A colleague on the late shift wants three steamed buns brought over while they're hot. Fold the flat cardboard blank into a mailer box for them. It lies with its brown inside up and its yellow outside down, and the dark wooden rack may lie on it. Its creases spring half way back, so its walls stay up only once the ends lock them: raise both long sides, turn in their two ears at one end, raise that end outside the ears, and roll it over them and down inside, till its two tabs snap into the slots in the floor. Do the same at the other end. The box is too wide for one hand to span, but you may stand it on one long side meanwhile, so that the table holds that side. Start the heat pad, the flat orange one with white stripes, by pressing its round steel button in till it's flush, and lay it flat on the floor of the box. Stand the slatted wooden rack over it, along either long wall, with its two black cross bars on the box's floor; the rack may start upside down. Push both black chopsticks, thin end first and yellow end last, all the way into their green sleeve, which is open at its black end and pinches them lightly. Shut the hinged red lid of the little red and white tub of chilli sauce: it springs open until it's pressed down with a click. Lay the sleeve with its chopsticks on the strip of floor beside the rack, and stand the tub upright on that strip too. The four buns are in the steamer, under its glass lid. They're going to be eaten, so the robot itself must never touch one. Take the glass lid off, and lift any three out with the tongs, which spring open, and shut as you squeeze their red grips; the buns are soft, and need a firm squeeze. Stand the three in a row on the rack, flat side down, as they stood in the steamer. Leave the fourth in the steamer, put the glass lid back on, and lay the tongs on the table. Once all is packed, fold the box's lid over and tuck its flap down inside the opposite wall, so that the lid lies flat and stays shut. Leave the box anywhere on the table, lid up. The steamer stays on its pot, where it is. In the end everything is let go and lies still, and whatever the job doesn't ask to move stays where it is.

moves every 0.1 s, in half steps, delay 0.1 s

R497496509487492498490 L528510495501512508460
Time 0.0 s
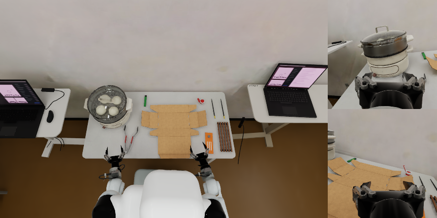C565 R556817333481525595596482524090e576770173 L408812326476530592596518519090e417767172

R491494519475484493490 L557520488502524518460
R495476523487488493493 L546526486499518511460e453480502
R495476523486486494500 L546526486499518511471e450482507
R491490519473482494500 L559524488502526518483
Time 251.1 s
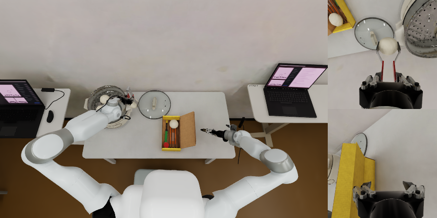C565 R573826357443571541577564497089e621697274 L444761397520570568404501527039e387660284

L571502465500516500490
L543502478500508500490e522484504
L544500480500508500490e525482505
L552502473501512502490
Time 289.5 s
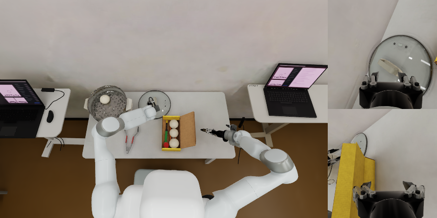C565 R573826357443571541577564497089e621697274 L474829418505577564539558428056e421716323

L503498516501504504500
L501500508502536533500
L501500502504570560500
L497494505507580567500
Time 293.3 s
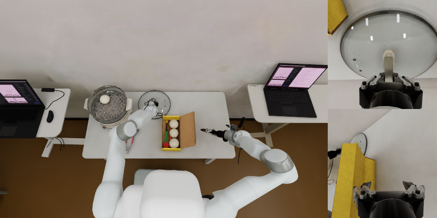C565 R573826357443571541577564497089e621697274 L477844432507576564400501509020e439731322

L501500502500498500481
L500500500500500500481
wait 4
L500456500
L500412500
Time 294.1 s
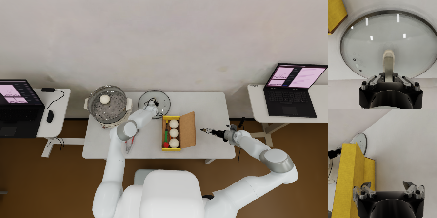C565 R573826357443571541577564497089e621697274 L477844431506577564400501509020e439729323

L504378511
L505372515
L506382506e455426497
L504384505e454434494
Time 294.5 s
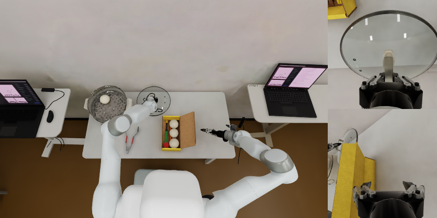C565 R573826357443571541577564497089e621697274 L476824431506577563400500509020e432713324

L507378508503492497490
L507376510504484499490
L509378510504474499490
L505378509504466499490
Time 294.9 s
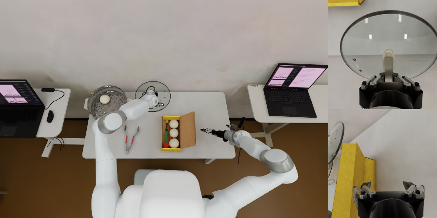C565 R573826357443571541577564497089e621697274 L475802431500577563400500499020e427701323

L498384507504464499490e509470495
L485388505504462499490e505476496
L458432499506466498490
L440466496506472500490
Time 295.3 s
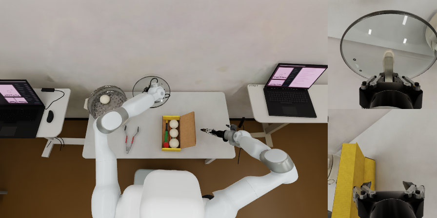C565 R573826357443571541577564497089e621697274 L473783430483577561404500473020e428695322

L430492484500474500490
L430490484502476499490
L431486486503474501490e467504496
L431488486503474501490e472508496
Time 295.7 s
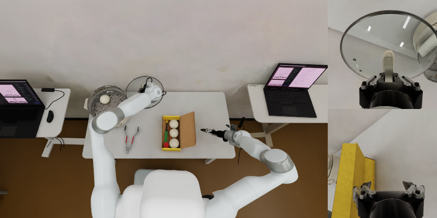C565 R573826357443571541577564497089e621697274 L458782427471577557411500455020e424694321

L437492486501476497490
L434494483500474500490
L433490486503474501490
L433490486502474499490
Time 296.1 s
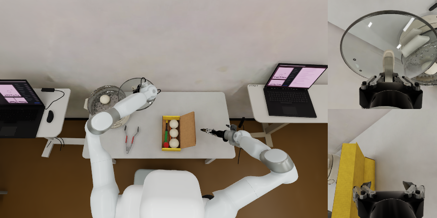C565 R573826357443571541577564497089e621697274 L444782423461577551421500439020e419695320

L426492484502474499490
L429490487503474501490
L428490485503474501490
L429490487503474501490
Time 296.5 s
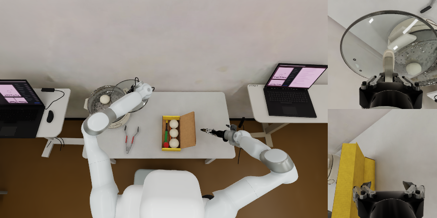C565 R573826357443571541577564497089e621697274 L430782419453577543433500426020e415696319

L424492486501472502490e494488495
L426492486503472501490e499484496
L425486488503474503490
L427484487503474501490
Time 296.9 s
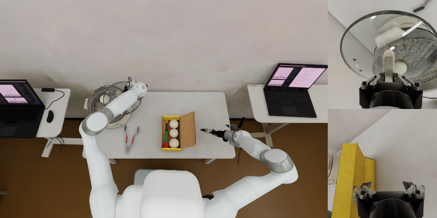C565 R573826357443571541577564497089e621697274 L416783414445577533448500414020e413695319

L424488486503472501490
L424492484503472501490
L426494484503474501490e502490499
L433492486501476502490e508486499
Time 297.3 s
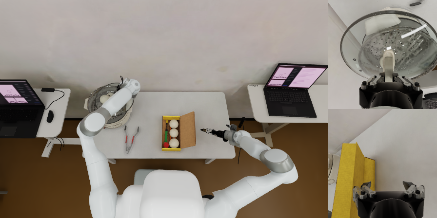C565 R573826357443571541577564497089e621697274 L402783410440577522465500406020e411696318

L442482495503480503490
L455482497503484501490
L463490495503488501490
L467494496501490502490
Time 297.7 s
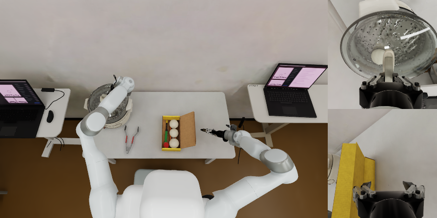C565 R573826357443571541577564497089e621697274 L392782408437577515477500403020e412695318

L474494496501490502490e513488502
L479492498503492501490e518484503
L485488507
L490494507
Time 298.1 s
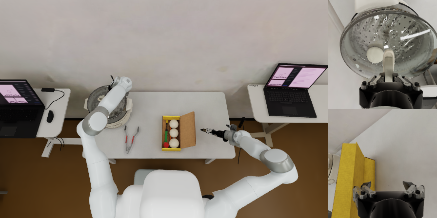C565 R573826357443571541577564497089e621697274 L388784406437577511483500401020e413694318

L495502506
L497508505
L495500506
L497494505e511494503
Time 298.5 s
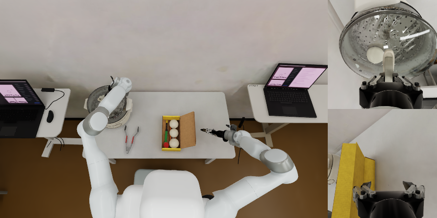C565 R573826357443571541577564497089e621697274 L387786406437577511483500401020e413695318

L495490506e511492501
L494486508
L496486508
L496486508
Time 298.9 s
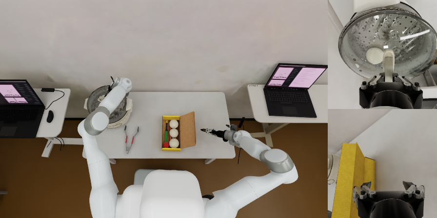C565 R573826357443571541577564497089e621697274 L387786406437577511483500401020e414695319

L497490505
L499494503
hold
hold
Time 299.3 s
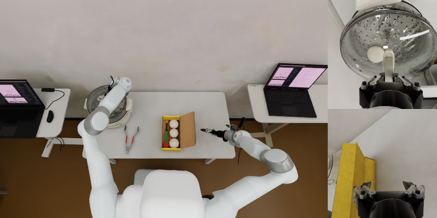C565 R573826357443571541577564497089e621697274 L387785407436576511483501401020e414694319

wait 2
L501506502
L500512506
L499512504
L500514500
L502514499
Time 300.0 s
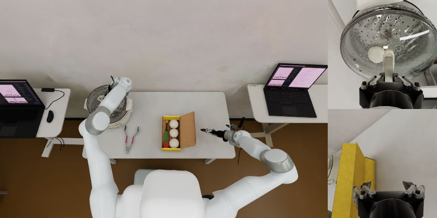C565 R573826357443571541577564497089e621697274 L387786408436576512483501401020e415695319

L502516499
L502516499e514502504
L502510499499500498531e511500503
L497500499498500501531
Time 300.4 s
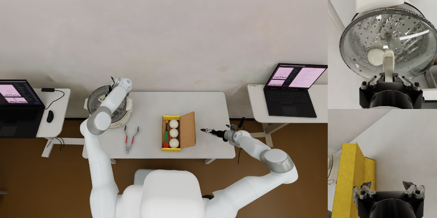C565 R573826357443571541577564497089e621697274 L387788408436576512483501401022e416696320

L497502499500500500525
L502512493497500499508
L504514492
L504512492
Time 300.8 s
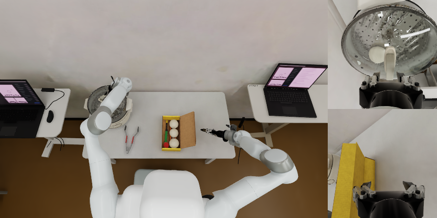C565 R573826357443571541577564497089e621697274 L387787409436576512483502401049e416696320

L502510493
L501508496
L501506497
L501504497
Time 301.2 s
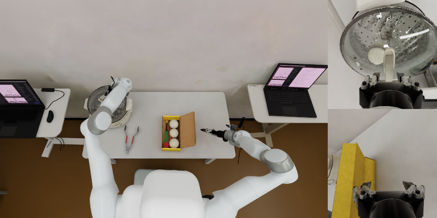C565 R573826357443571541577564497089e621697274 L387788408436576512483501401049e416696320

hold
hold
L530462495
L560426490
L573434485512494490460
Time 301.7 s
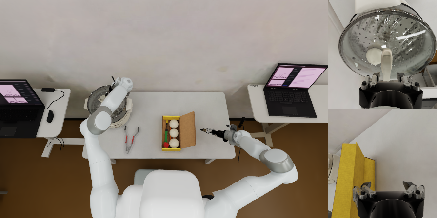C565 R573826357443571541577564497089e621697274 L390784406436576510484500401049e416693319

L568470468519486479460
L535492472512492484463
L540488473512492484481e485454478
L554486464516486478495e480446471
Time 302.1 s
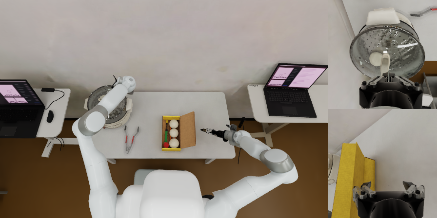C565 R573826357443571541577564497089e621697274 L401778401445582513493511401003e413683315

L532482475511492488500
L533488473510490484500
L552486465516484476500
L540484475512490484500e512440471
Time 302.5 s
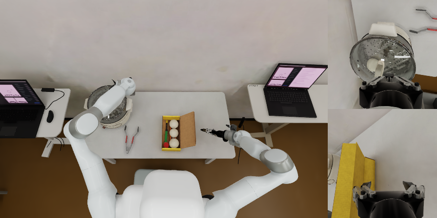C565 R573826357443571541577564497089e621697274 L410775395455588516506521402000e409675310

L529482472511490488500
L540486462513484481500
L523480474510490491500
L526486471509488489500
